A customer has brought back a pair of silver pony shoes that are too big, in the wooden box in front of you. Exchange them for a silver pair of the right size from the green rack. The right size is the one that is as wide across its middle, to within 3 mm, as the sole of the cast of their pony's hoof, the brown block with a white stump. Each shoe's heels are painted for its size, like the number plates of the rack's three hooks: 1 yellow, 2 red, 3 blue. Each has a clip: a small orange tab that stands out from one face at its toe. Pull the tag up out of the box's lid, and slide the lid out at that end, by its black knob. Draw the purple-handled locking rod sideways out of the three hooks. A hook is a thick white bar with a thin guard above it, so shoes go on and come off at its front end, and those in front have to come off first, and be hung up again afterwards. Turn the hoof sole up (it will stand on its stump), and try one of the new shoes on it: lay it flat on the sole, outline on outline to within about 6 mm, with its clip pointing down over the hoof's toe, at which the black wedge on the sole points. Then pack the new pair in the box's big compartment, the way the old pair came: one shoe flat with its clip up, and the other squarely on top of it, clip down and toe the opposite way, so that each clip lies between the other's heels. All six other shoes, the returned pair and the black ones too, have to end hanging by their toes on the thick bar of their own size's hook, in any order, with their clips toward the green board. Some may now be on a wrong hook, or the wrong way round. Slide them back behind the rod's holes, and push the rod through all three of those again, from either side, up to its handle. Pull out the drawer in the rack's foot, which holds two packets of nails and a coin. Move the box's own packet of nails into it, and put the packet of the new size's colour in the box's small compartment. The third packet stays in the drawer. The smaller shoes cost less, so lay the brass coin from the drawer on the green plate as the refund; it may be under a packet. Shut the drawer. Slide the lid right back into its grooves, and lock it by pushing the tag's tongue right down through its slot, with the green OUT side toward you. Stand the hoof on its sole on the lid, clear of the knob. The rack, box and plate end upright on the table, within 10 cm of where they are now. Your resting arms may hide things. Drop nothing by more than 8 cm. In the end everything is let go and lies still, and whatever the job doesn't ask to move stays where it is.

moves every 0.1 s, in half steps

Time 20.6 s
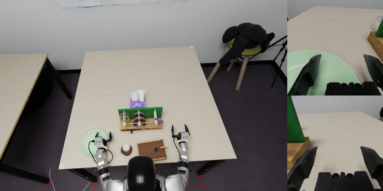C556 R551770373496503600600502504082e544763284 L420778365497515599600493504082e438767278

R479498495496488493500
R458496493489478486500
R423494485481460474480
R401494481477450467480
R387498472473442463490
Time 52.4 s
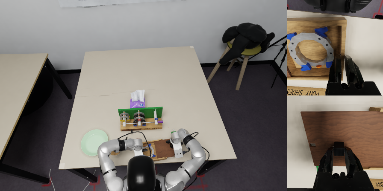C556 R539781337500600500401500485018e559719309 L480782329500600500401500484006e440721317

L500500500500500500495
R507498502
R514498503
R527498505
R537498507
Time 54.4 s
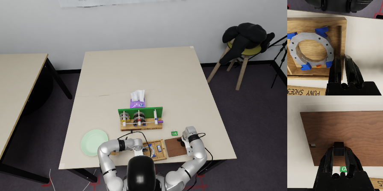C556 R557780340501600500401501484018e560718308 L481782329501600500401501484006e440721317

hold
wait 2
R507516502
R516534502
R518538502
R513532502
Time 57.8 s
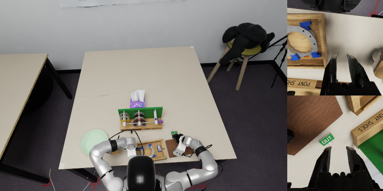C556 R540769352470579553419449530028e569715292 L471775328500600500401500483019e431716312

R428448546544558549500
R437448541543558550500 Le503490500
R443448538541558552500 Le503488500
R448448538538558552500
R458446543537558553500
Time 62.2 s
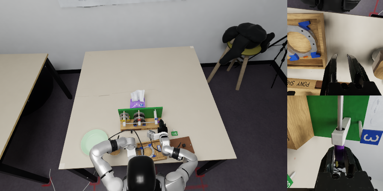C556 R519756375496526597499403526016e554740307 L470775328500600500401500483019e432715312

hold
hold
R517502500
R535502502
R566502503
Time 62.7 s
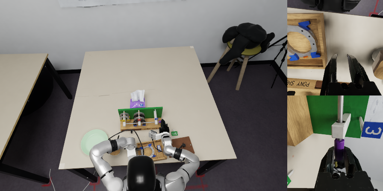C556 R523756375495525597498403525016e557739304 L470775328500600500401500483019e432715312

R589500503
R605500505
R607500508
R610500508
R613500508
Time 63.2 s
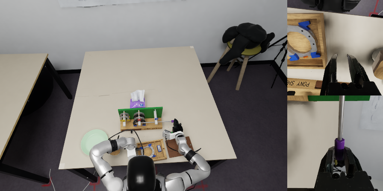C556 R545756376494526596498403526016e567733294 L470775328500600500401500483019e432715312

R614498507
R617496507
R620496507
R621494508
R624494506
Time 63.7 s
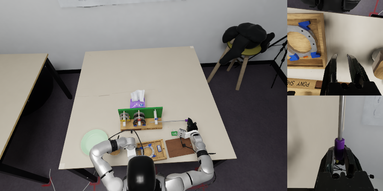C556 R569757378494526596499404526016e568730292 L470775328500600500401500483019e432715312

R624494503
R582538488487504498490
R546580470475506497490
R491594481462504495490
R450590503458504496490
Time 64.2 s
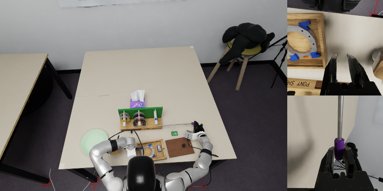C556 R577769376494541591498409541016e565733298 L470775328500600500401500483019e432715312

R426570521462504498490
R420558526466506499490
R420536529479506498490
R423520527489506497490
R426510527497506497490
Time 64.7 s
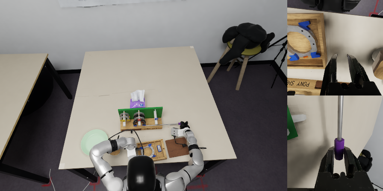C556 R557780382495558581498419558016e560737303 L470775328500600500401500483019e432715312

R427504528
R453506520
R477508511
R497504506
R501498504
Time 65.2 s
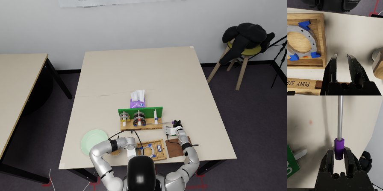C556 R547782384496558582498418558016e556740305 L470775328500600500401500483019e432715312

R504498504
R506498503
R504500502
R504500502
R504498502
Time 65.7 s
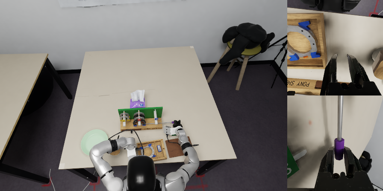C556 R547782385496558582498418558016e556740306 L470775328500600500401500483019e432715312

R504500502
hold
hold
hold
hold
R500500500500500500520 L488500487
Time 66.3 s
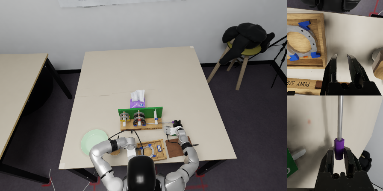C556 R548782385497558582498418558017e556740305 L470775328500600500401500483019e431715311

R500500500500500500520 L472500474501498499500
R500486480500500500515 L460500458
R499472462 L456502448
R484462454504500513500 L466504453499504501500
R467458462509502527500 L475504463
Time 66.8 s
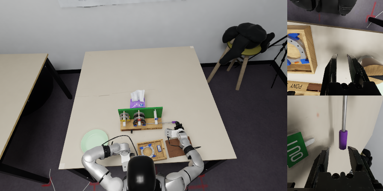C556 R548779378497558581500419558034e561739300 L462774320501600501402501482019e423714305

R447462468516508548489 L488506478
R434460474518514563489 L492506488
R424462478521518571494 L496504496
R417462480524518574500 L497504497
R417464480524518574500 L497504497
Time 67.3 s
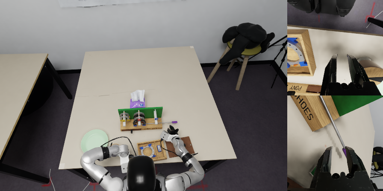C556 R533775371483543589545423546024e560747292 L461774318501600500401501483019e422714303

R417464480522520573500 L497504497
R417464480522520573500 L497504497
R417466477520520573500
R416468475518520571500
R411468474518520571500
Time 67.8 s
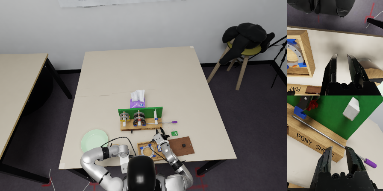C556 R513769367482520596586456525024e547760286 L461775318500600500402500483019e422714303

R411470474518522571500
R410472475515520571500
R420476483513518565500
R449482488509510538500e449510493 Le500502500
R475490491505502517500e486502500 Le500502500
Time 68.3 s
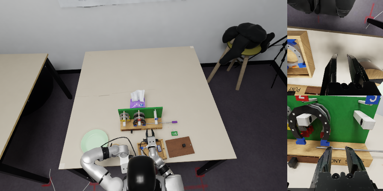C556 R499765364492505600600495508024e530767283 L461775317500600500402500482019e422714303

R463484493507504524500
R462488492505502526500e477500505 L500496503e501500501
R462490492505502526500
R478492491504500513500e494498506 Le501500501
R479492492501498510500e501498507 Le501500501
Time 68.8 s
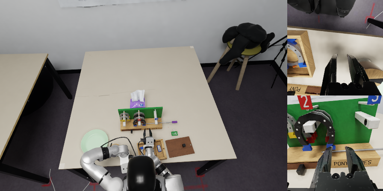C556 R495763364496501600600506504024e527766284 L461775318501600500402501483019e422714303

R476490492503498514500
R476492492501498513500
R482494493501498510500
R485492493503496506500
R485492493503496506500
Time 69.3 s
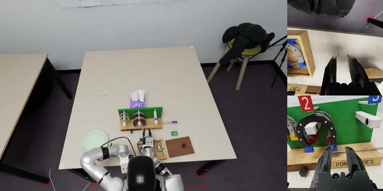C556 R494763365497501600599510503024e527766285 L461775318501600500401501483019e422714303

R485492493501496504500
R485492493501496504500
R487492493
R493496496
R497498497
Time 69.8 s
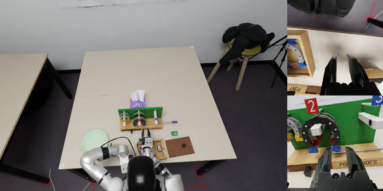C556 R493762364495500600599511505024e527766285 L461775318501600500401501483019e422714303

hold
hold
hold
hold
R498500518
R495500538500500503500
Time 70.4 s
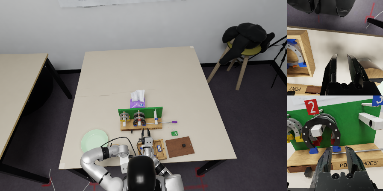C556 R492762365495500600599512505024e526766286 L461775318501600500401501483019e422714303

R497502549
R500506547
R502506537
R501504530
R502502517
